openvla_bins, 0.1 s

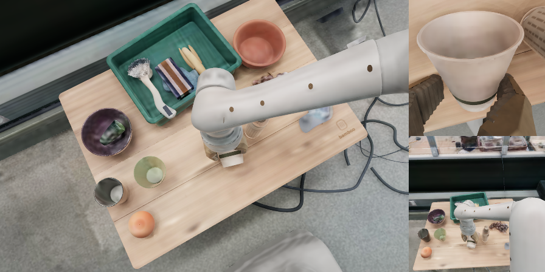R 77 41 819, 11 41 91, 98 -21 -2, 92. Camera 860, 0 -25 -97

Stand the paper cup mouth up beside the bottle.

128 128 128 128 128 128 129
